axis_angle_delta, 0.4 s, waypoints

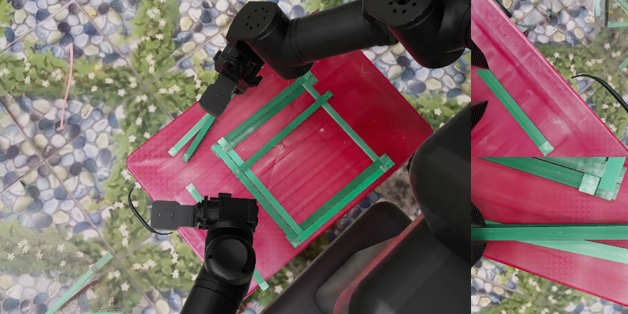R 490 -90 21, 10 3 -99, 96 27 11, 14. L 277 142 60, 7 2 -100, 69 -73 3, 31. Camera 158 220 1230, 17 -16 -97, -68 -73 0

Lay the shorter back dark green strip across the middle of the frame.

right position: -0.4 0.0 1.2; rotation: 0.62 0.13 0.78 0.1; gripper: 0.7
left position: 0.0 0.0 0.0; gripper: 3.2
